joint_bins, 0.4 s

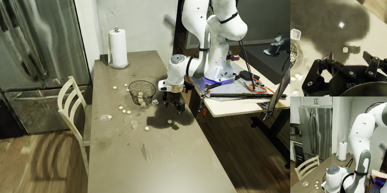R joints 23 27 9 -142 -16 168 16, 367 263 83, -2 0 -100, -53 85 1, 88. Camera 658 1011 823, -13 -77 -62, -99 17 0

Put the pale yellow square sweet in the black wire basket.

133 138 123 133 127 134 130 255
